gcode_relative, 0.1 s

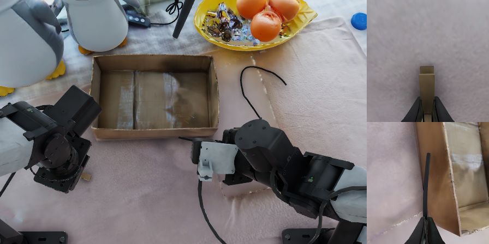R 196 -74 63, 49 50 -71, 85 -9 53, 3. L 150 208 20, -2 0 -100, 94 -35 -2, 11. Camera -2 25 709, 36 -6 -93, -1 -100 5

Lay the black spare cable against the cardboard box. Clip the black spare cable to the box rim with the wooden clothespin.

T1 G91 G1 X0.0 Y0.0 Z0.0 A0.0 B0.0 C0.0 S0.0
T2 G91 G1 X0.5 Y0.7 Z4.7 A-0.2 B-0.2 C-0.1 S3.3
